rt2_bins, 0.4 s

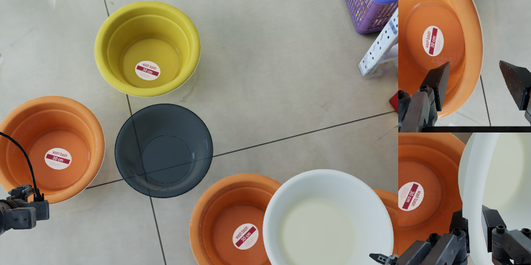R 170 -393 227, 39 43 -81, 41 71 57, 14. L 346 400 158, 33 -13 -94, -94 0 -33, 55. Camera 92 10 1440, 31 -1 -95, -4 -100 0

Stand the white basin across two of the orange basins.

0 126 126 121 128 128 128 255 128 128 128 128 128 128 117
